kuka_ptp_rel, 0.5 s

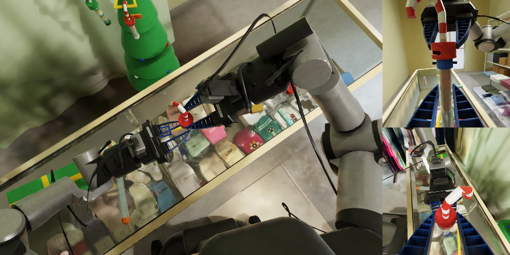R joints -57 -46 12 -101 -104 88 -128, 369 -12 280, -5 82 -57, 100 6 -1, 36. L joints -66 64 -98 -96 -134 55 -108, 368 2 202, 17 -97 18, -99 -17 -1, 22. Camera 186 31 910, 25 -6 -97, -25 -97 0

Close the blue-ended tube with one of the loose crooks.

R: PTP_REL {A1 0.69, A2 0.13, A3 0.29, A4 -0.02, A5 0.33, A6 -0.39, A7 -0.64}
R: GRIP(0.0)
L: PTP_REL {A1 0.00, A2 0.00, A3 -0.07, A4 0.00, A5 0.00, A6 -0.16, A7 0.00}
L: GRIP(0.0)
